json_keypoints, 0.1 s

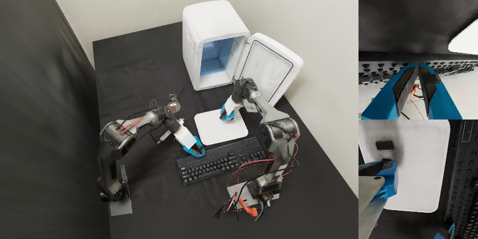R 385 -219 26, 4 1 -100, -98 -18 -4, 13. L 173 -76 31, -40 -56 -73, 64 -74 22, 0. Camera -135 26 955, 48 0 -88, -2 -100 -2
{"right": {"points": [380.5, -220.2, 145.6, 401.8, -215.6, 26.5, 369.0, -221.7, 25.0]}, "left": {"points": [220.2, -9.3, 118.6, 179.1, -83.5, 33.1, 166.3, -68.7, 28.8]}}

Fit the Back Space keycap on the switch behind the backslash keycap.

{"right": {"points": [365.0, -221.6, 170.9, 388.3, -216.3, 52.5, 360.5, -221.6, 50.2]}, "left": {"points": [219.5, -9.3, 100.3, 178.1, -79.8, 11.9, 165.4, -64.9, 8.2]}}
